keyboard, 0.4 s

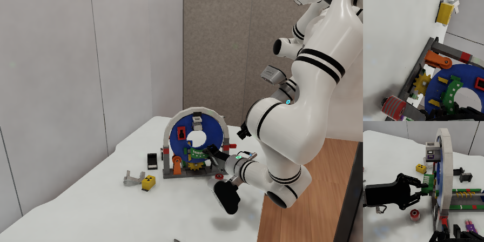R 195 379 838, -70 71 -10, -12 2 99, 15. L 81 417 779, -42 23 88, -49 -87 -1, 18. Camera 515, 0 37 93, 100 0 0

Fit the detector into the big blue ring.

R> x1 L> a5 w6 x18
